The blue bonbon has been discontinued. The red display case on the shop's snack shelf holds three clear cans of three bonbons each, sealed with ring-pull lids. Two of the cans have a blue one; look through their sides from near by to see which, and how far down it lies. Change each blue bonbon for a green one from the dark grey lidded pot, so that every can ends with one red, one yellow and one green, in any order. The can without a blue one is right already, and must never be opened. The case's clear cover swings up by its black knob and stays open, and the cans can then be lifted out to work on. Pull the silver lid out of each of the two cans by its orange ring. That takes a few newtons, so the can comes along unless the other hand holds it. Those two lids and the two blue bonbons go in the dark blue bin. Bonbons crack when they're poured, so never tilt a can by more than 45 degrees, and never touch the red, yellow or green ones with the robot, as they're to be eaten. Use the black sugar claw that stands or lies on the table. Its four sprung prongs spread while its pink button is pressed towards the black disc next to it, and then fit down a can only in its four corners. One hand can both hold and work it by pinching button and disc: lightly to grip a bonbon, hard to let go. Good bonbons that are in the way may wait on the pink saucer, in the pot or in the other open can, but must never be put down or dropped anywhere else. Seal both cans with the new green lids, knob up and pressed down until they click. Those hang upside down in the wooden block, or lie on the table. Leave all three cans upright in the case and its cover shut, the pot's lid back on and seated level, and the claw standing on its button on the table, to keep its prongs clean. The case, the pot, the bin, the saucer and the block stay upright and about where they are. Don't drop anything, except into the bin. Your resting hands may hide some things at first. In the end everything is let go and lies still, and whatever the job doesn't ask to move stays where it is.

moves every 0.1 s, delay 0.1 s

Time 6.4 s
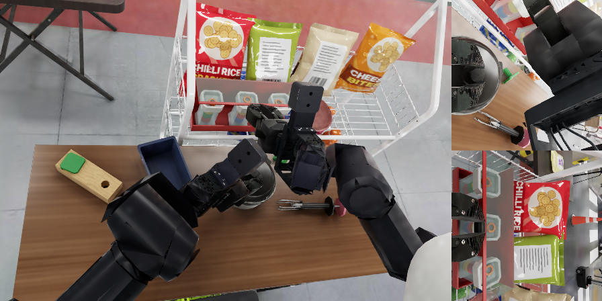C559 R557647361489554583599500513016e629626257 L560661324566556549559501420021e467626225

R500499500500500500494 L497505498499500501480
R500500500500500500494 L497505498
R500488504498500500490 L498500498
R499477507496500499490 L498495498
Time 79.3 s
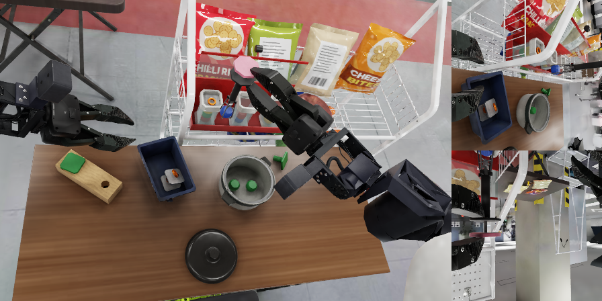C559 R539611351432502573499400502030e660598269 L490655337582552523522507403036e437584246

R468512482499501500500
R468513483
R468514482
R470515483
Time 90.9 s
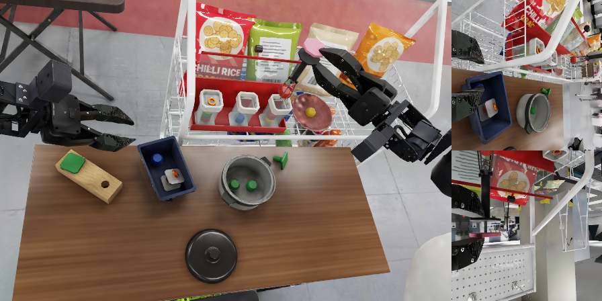C559 R577609371429502570500400503030e675583260 L490655337582552523522507403036e437584246

R503506502
R501507500
R502508500
R502507500
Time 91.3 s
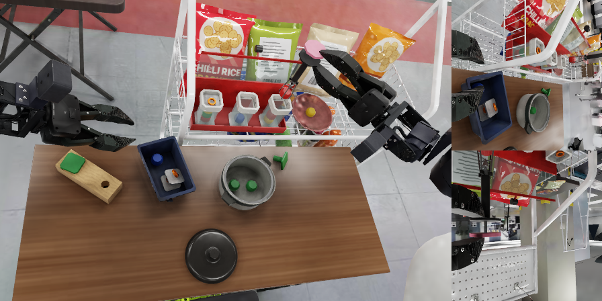C559 R579611372429501570500400502030e675584260 L490655337582552523522507403036e437584246

R502505500
hold
hold
hold
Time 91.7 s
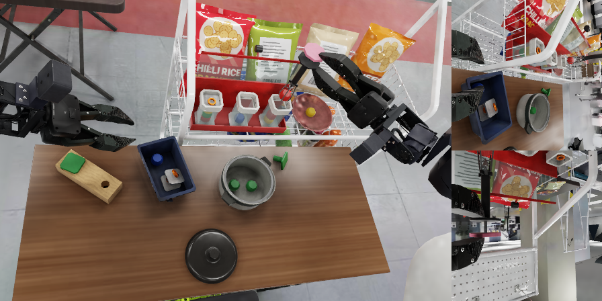C559 R579613372429501570500400502030e674585260 L490655337582552523522507403036e437584246

hold
R500502499500502500500
R501505498500505499500
R500512497500503500500
R499517497
R500523499
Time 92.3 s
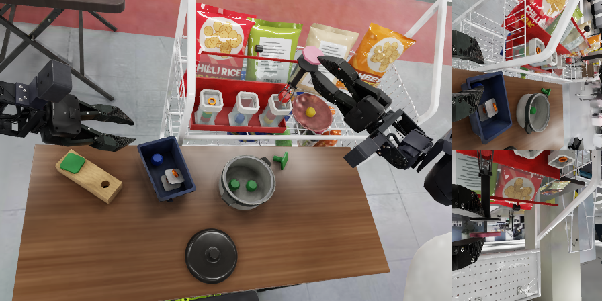C559 R579616371432501573500400502030e674586259 L490655337582552523522507403036e437584246

R500522500
R500520500
R501515500
R501512500
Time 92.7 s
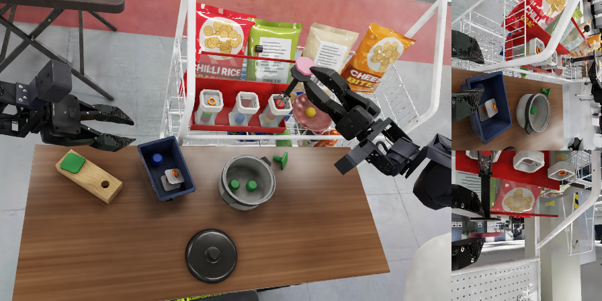C559 R579624371432501573500400502030e672589260 L490655337582552523522507403036e437584246

R500510500
R500508500
R500507500
R500508500
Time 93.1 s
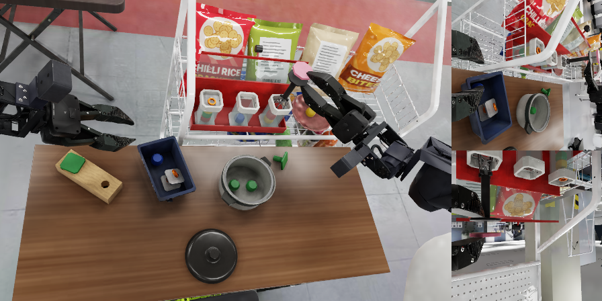C559 R580627371432501573500400502030e671591260 L490655337582552523522507403036e437584246

R500508500
R500506500
R500503500
hold
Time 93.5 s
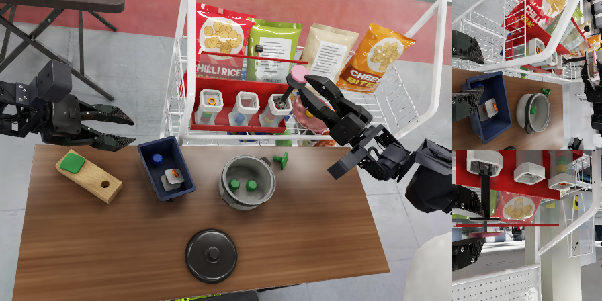C559 R580630371432501573500400502030e671592260 L490655337582552523522507403036e437584246

hold
hold
R500500500500500500490
hold
R500500500500500500484
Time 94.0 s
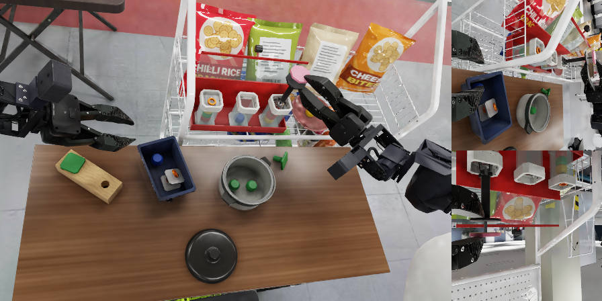C559 R580630371432501573500400502029e671592260 L490655337582552523522507403036e437584246

R500500500500500500486
R500500500500500500489
R500500500500500500490
R500500500500500500490
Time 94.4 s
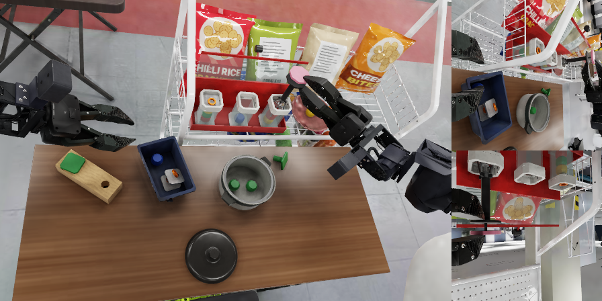C559 R580630371432501573500400502023e671592260 L490655337582552523522507403036e437584246

R500500500500500500490
R500486500
R500473500
R500453501
R500443502
R488454500501502500490
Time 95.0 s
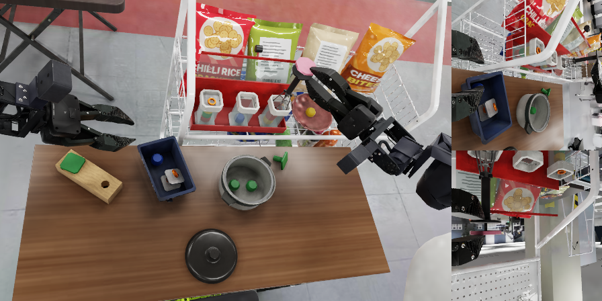C559 R580619371432502573500400503023e673588260 L490655337582552523522507403036e437584246

R476471498501503500490
R463488493500503501490
R464494495501503500490
R475499495
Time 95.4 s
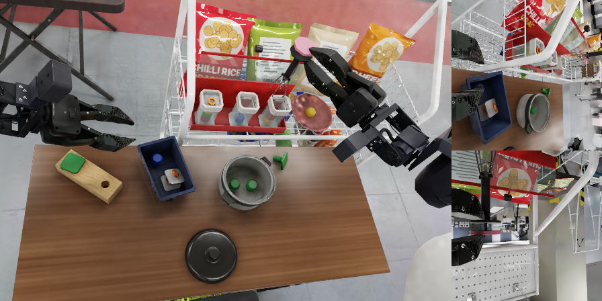C559 R570609371436502577500400502023e672588261 L490655337582552523522507403036e437584246

R482498497500502501490e489517503
R483498500500503500490e488518503
R480499496499502501490
R486498498
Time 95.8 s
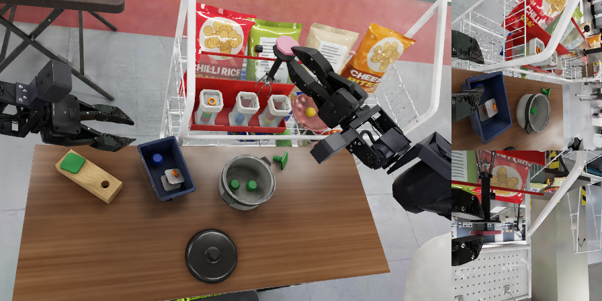C559 R562609370438502578500400502023e668594263 L490655337582552523522507403036e437584246

R491499498
R495502500501501500490
R498505501
R497508500
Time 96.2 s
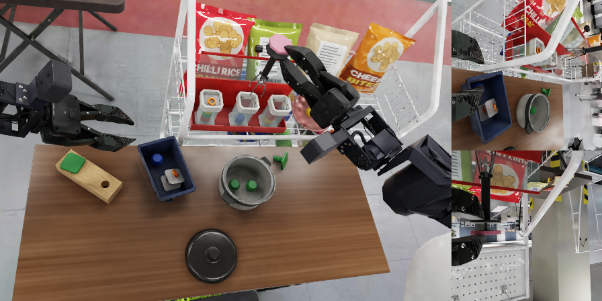C559 R559609369439501579500400502023e665597264 L490655337582552523522507403036e437584246

R499508501
R499508501
R499508500
R499505500
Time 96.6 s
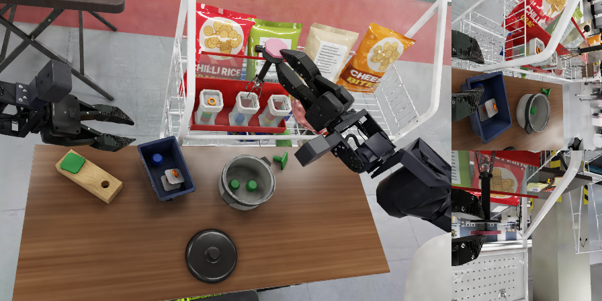C559 R557612369439501579500400502023e664599264 L490655337582552523522507403036e437584246

R500502500
hold
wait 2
R502502501500498500490
R503504500500495500490
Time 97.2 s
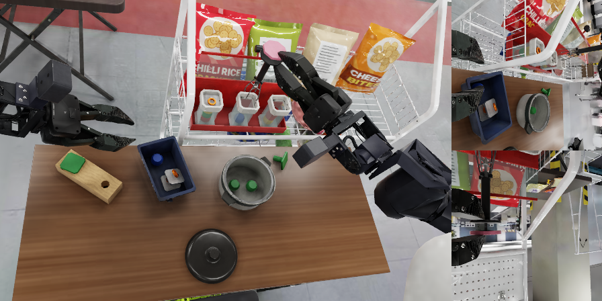C559 R557614369438501579500400502023e664599264 L490655337582552523522507403036e437584246

R504512502500496499490
R504517503
R501528501
R499535499
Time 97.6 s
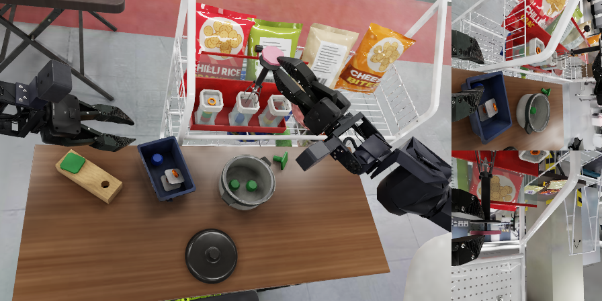C559 R558617369435501576500400501023e664598264 L490655337582552523522507403036e437584246

R500527500
R500523500
R500519501
R500523499
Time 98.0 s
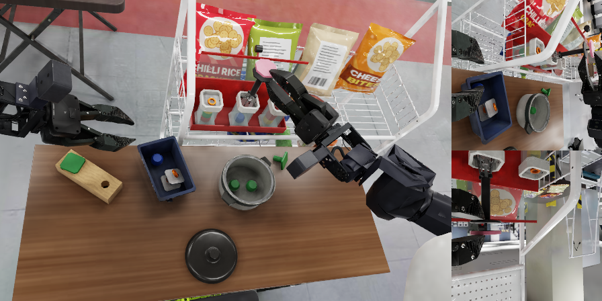C559 R558629369435501576500400501023e662602263 L490655337582552523522507403036e437584246

R500518500
R500514500
R500511500
R500510499
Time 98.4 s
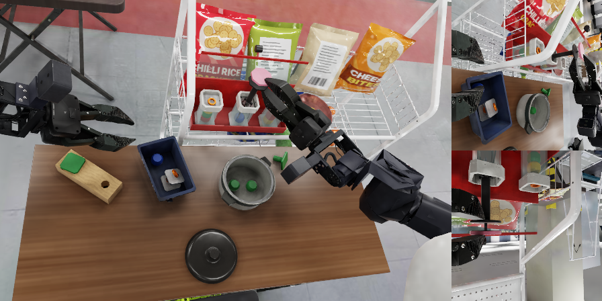C559 R558635369435501576500400502023e660604263 L490655337582552523522507403036e437584246

R500509499
R499508500
R499508500e496507497
R499508500e496506497
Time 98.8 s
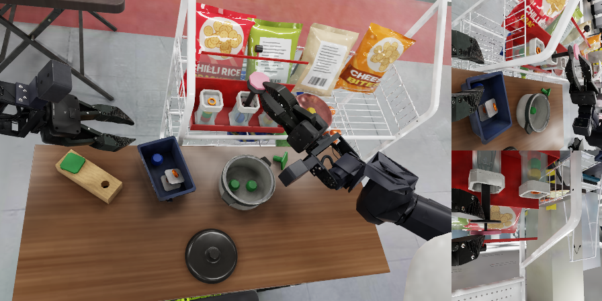C559 R558638369435502576500400502023e659605263 L490655337582552523522507403036e437584246

R501505500
hold
hold
hold
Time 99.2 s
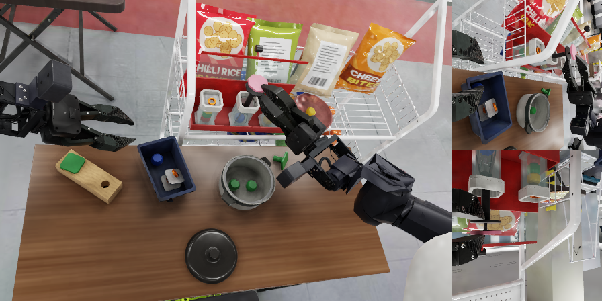C559 R558640369435502576499400502023e658607263 L490655337582552523522507403036e437584246

R500499500500500501514
hold
hold
R500500501500500500494
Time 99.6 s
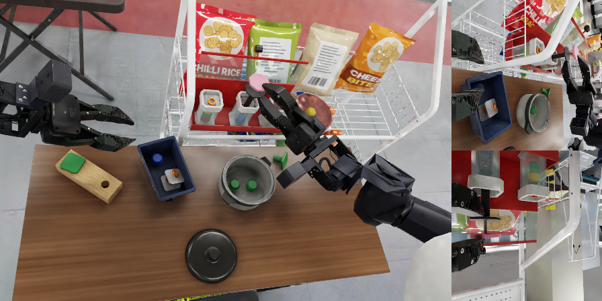C559 R558640369435501576500400502033e658607262 L490655337582552523522507403036e437584246

R500502500500500500490
R500501500500500500491
R499500500500500500495
hold
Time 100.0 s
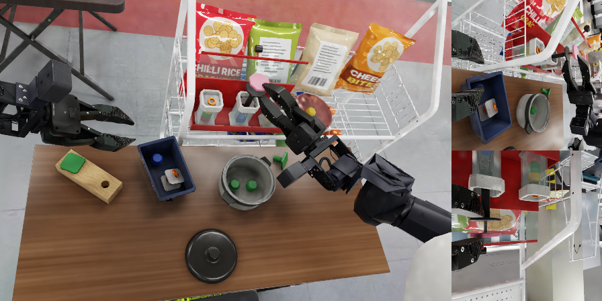C559 R558640369435501576500400501030e658607262 L490655337582552523522507403036e437584246

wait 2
R500488500500500500507
R500476500
R501457501
R500446501
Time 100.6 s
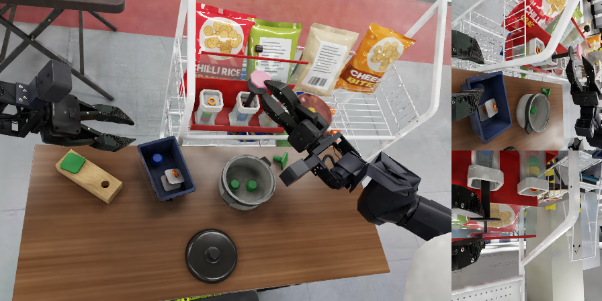C559 R558635369435502576500400503030e660605262 L490655337582552523522507403036e437584246

R500439501
R500439501
R491458493
R482477485
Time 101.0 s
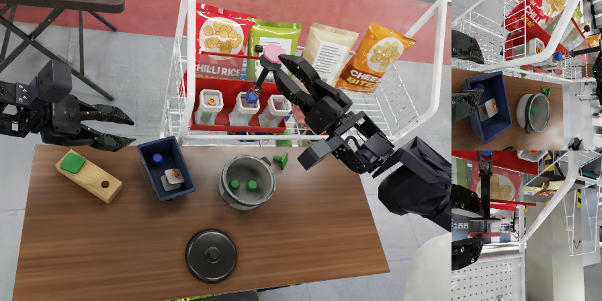C559 R557614369435502576500400502030e664599263 L490655337582552523522507403036e437584246

R475497478
R474505476e489518495
R474509476499498500500e487519494
R474509476
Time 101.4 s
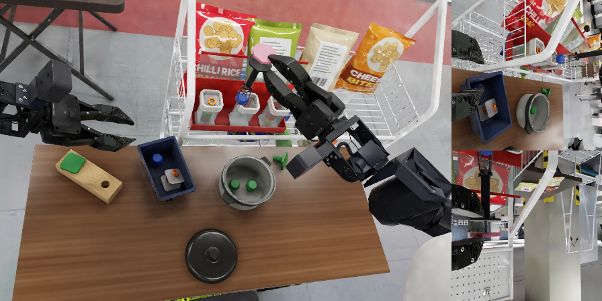C559 R548612361435501576500400501030e661603263 L490655337582552523522507403036e437584246

R476507479
R474508476
R474509476
R474508476
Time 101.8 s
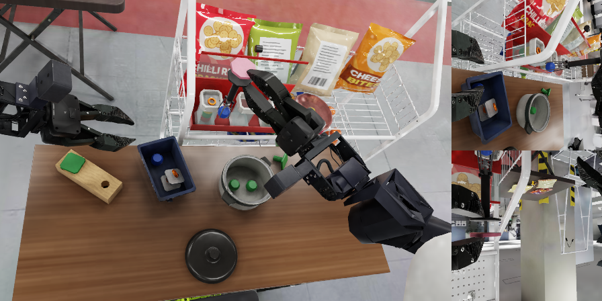C559 R538615352435501576500400501030e656609261 L490655337582552523522507403036e437584246

R474509476499498500500
R475508477
R476508478
R474509477
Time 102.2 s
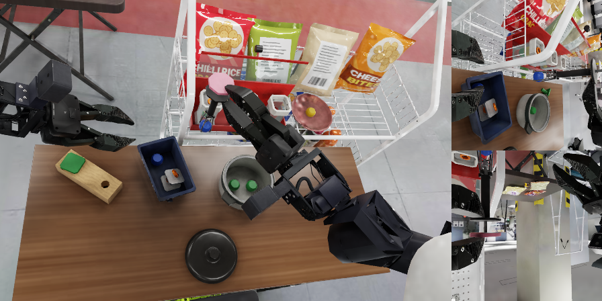C559 R528617343433501575500400501030e649615260 L490655337582552523522507403036e437584246

R474510477
R475510477500499500500
R476510477
R476511477e479515488
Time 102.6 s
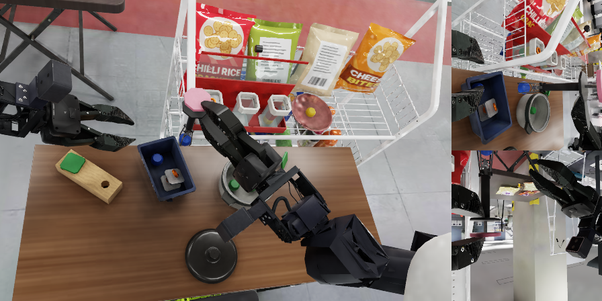C559 R518620334433501574500400501030e641621259 L490655337582552523522507403036e437584246

R485507486e487510491
R490513490
R491515493500499500500
R490515491
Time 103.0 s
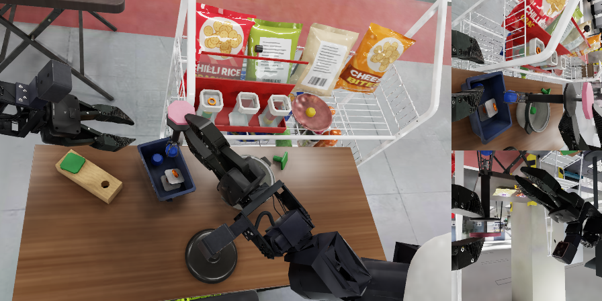C559 R512624329433501574500400501030e635624256 L490655337582552523522507403036e437584246

R496514496
R499513498
R500514499
R499511499
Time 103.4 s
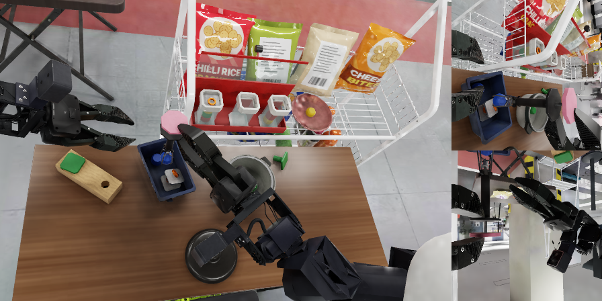C559 R510629327432501573500400501030e634625254 L490655337582552523522507403036e437584246

R499509499
R499508499
R499508499
R499509499
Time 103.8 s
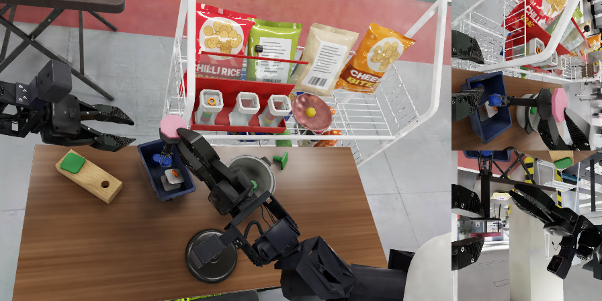C559 R510633327432501573500400501030e634626253 L490655337582552523522507403036e437584246

R499506499
R500503500
hold
hold
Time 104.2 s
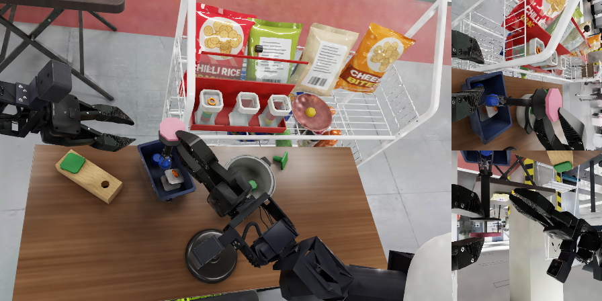C559 R510634327432501573500400501030e633626253 L490655337582552523522507403036e437584246

hold
R500500500500500500490
hold
R500500500500500500484
R500500500500500500486
R500500500500500500489
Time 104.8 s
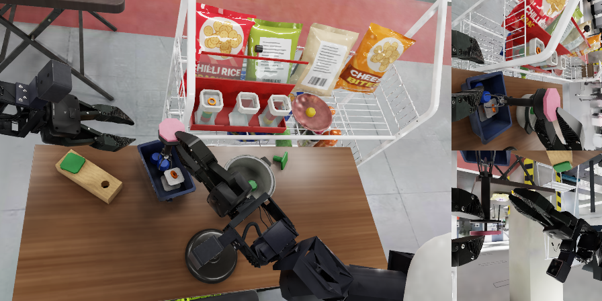C559 R510634327432501573500400501024e633626253 L490655337582552523522507403036e437584246

R500500500500500500490
R500500500500500500490
R500500500500500500490
R500484500
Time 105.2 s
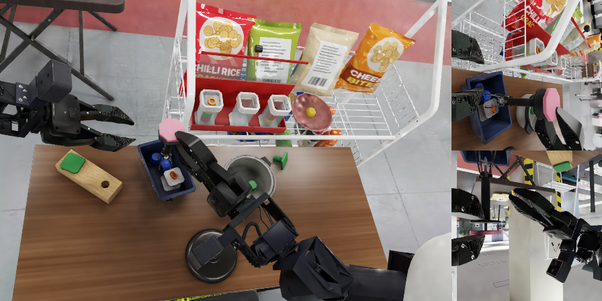C559 R510634327432501573500400501023e634626253 L490655337582552523522507403036e437584246

R500468500
R512465500
R523475498
R532489499
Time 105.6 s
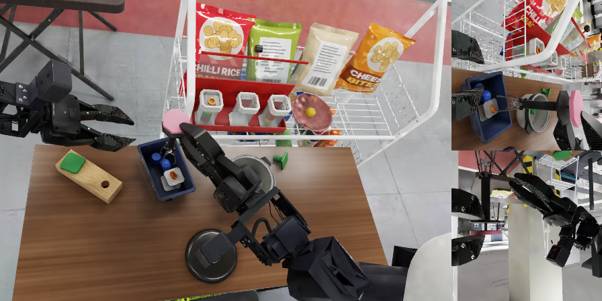C559 R513625327432501573500400502023e637624254 L490655337582552523522507403036e437584246

R533494497
R534498496
R533497496
R533497496
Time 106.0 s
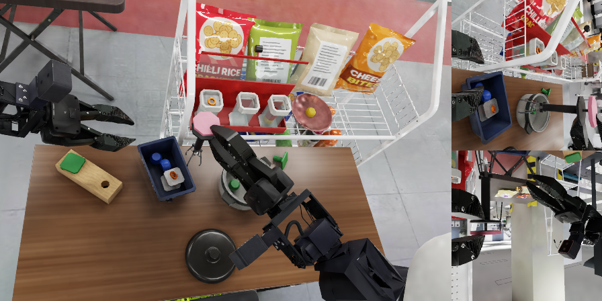C559 R526623326432501573500400501023e650619252 L490655337582552523522507403036e437584246

R534497497e530483485
R534498496e530481485
R535498497
R534497497
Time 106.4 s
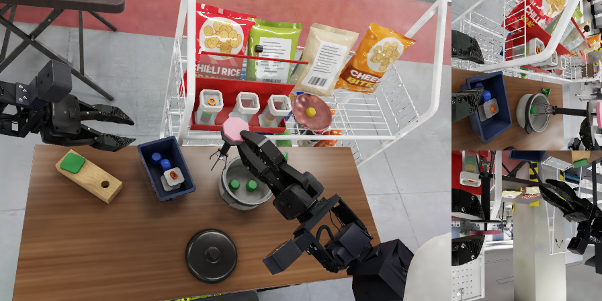C559 R538622324432501573500400501023e661612247 L490655337582552523522507403036e437584246

R533497496
R533498496
R531498496
R520498498
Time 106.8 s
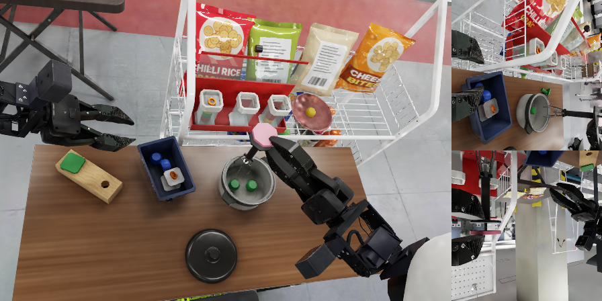C559 R553621323432501573500400502023e673599244 L490655337582552523522507403036e437584246

R516498498
R516498497
R517499498
R513499498
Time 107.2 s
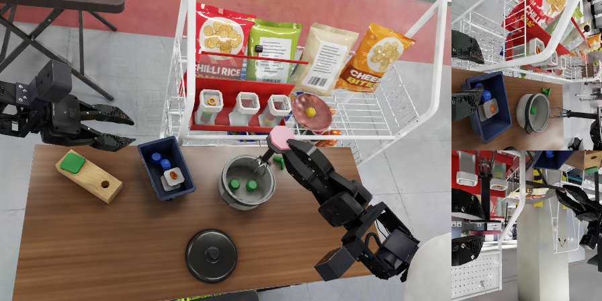C559 R561621322432501573500400501023e678590243 L490655337582552523522507403036e437584246

R508500499
R503503499
R502506499
R503508500
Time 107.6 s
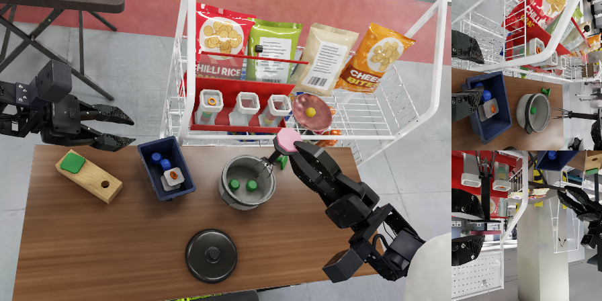C559 R564621322432501573500400501023e680586243 L490655337582552523522507403036e437584246

R502509499
R502509499
R502508499
R501505500
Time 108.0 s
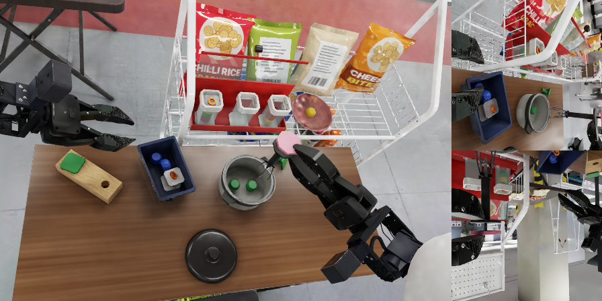C559 R565624322432501573500400501023e680587243 L490655337582552523522507403036e437584246

R500502500
hold
hold
R500510499
R500520499
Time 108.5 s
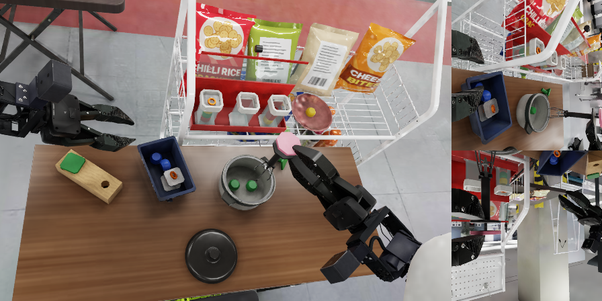C559 R565625322432501573500400501023e679588242 L490655337582552523522507403036e437584246

R500527499
R500526500
R501522500
R501517500
